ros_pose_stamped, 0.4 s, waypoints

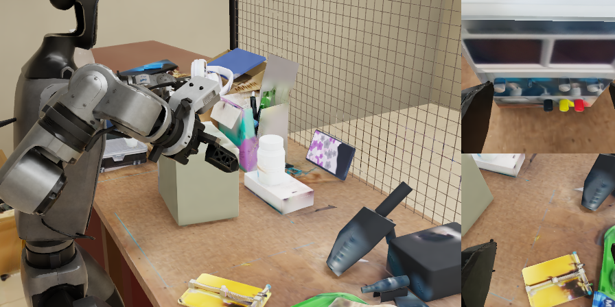R 163 -279 243, 73 32 -61, 38 -93 -3, 80. L 258 141 113, -8 -88 -47, -100 8 1, 80. Camera -120 -972 555, 38 84 -38, 91 -41 0
right_pose: {position: {x: 0.1635, y: -0.2792, z: 0.2432}, orientation: {x: -0.882, y: -0.165, z: -0.430, w: 0.099}}
right_gripper: {position: 0.0798}
left_pose: {position: {x: 0.2577, y: 0.1407, z: 0.1135}, orientation: {x: 0.581, y: -0.630, z: 0.347, w: 0.382}}
left_gripper: {position: 0.0798}

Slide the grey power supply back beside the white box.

left_pose: {position: {x: 0.2578, y: 0.1230, z: 0.1149}, orientation: {x: 0.580, y: -0.629, z: 0.350, w: 0.382}}
